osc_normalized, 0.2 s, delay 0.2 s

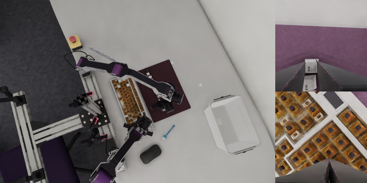R 188 -161 34, 17 21 -96, 77 -64 0, 0. L 370 -114 21, -2 -32 -95, -100 -2 3, 14. Camera 149 -227 1201, 9 22 -97, 93 -36 0

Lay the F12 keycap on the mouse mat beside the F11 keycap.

[0.000, 0.000, 0.000, 0.000, 0.000, 0.000, 1.00, 0.000, 0.000, 0.000, 0.000, 0.000, 0.000, 1.00]
